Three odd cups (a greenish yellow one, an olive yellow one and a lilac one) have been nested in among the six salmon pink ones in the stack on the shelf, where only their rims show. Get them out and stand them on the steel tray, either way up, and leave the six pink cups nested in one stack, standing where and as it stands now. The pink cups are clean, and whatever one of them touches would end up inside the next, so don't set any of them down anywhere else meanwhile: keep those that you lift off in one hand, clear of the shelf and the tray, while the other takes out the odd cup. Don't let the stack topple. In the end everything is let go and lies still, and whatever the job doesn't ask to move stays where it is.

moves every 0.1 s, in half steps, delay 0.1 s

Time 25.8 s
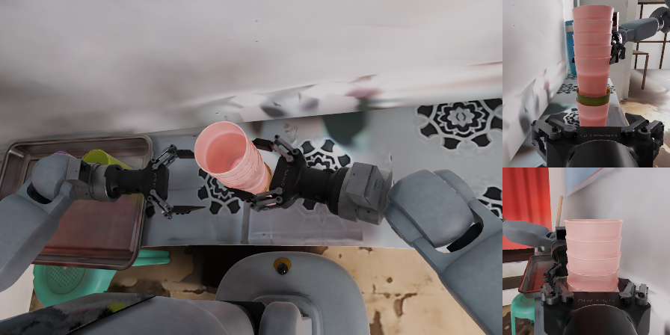C566 R456624291408516535536501593078e573592192 L441645290597522499499500400101e325607215

R497408497e513476498 L531500499
R508418491e509468481 L555496497
R524426487503502500490 L571494498
R563460474501510499490 L573492495
R594486459501516499490 L564494497
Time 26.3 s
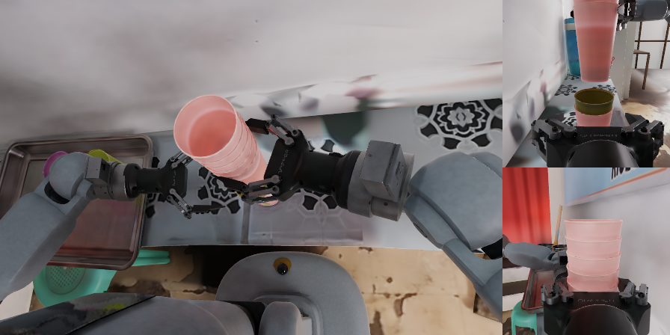C566 R462604289409516538538499593078e573582183 L454645290597523499499500400101e330613217

R605502462500520500490 L552496497
R602498467500520500490 L544494497e530526503
R579500478500516500490 L537496499e527522501
R555498486500512500490 L534494499
R527496492 L518496501
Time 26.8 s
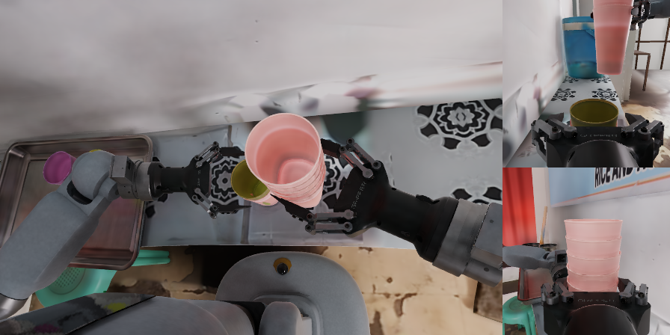C566 R483604281414516549550500587078e560576158 L464645289597523499499500400101e337618218

R508498500 L506496500
hold
hold
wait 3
L500500500500500500460
L500500500500500500460
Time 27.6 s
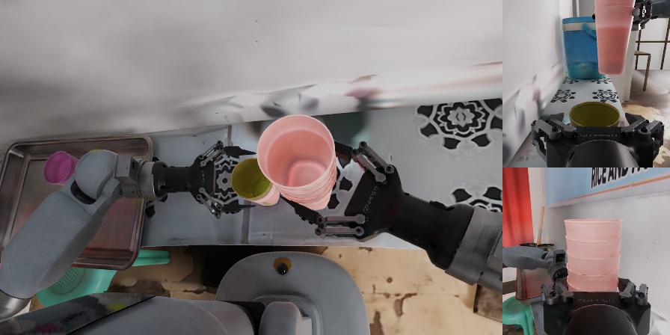C566 R485604280415516551551500586078e558575156 L466645289597522499499500400097e338619219

L500500500500500500460
L500500500500500500465
L500500500500500500465
L500500500500500500465
L500484500
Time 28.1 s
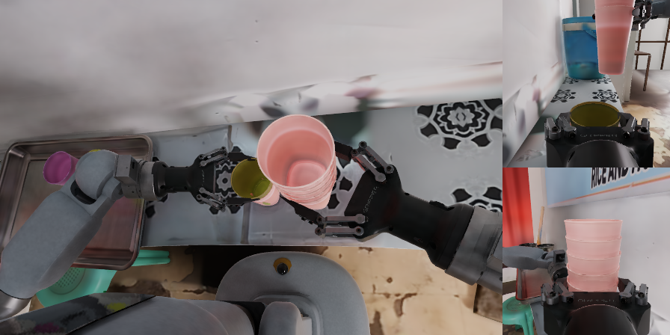C566 R485604281415516551551500586078e558575156 L466645289597522499499500400076e337619219

L500468500
L501440501
L501422501
L503410500
L501408499
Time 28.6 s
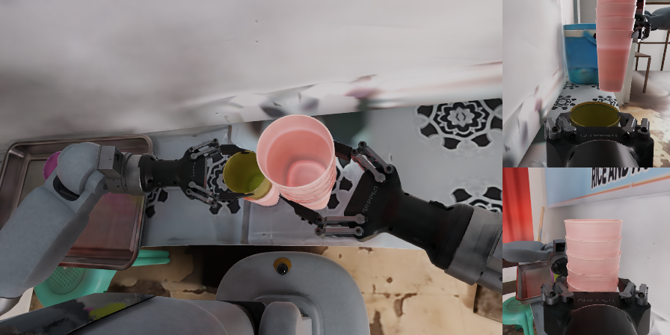C566 R485604280415516550551500586078e558575156 L466633290597523499499499400076e336617220

L501408499
L501412499e505504515
L487422496e499498507
L473430494
L429464493
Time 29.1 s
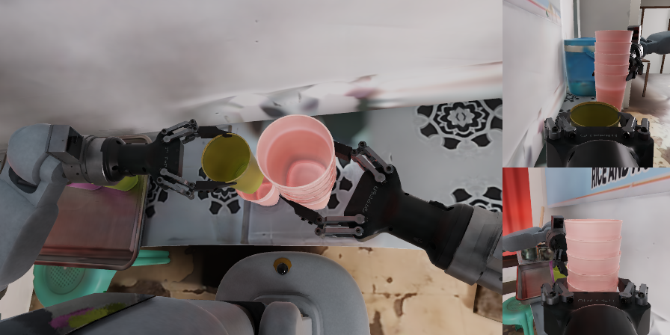C566 R485604280415516550551500586078e558575156 L463610289597522499499500400076e332613221

L395490489
L382506490499494501490
L384504492499490501490
L384504489499482501490
L381504492499472501490
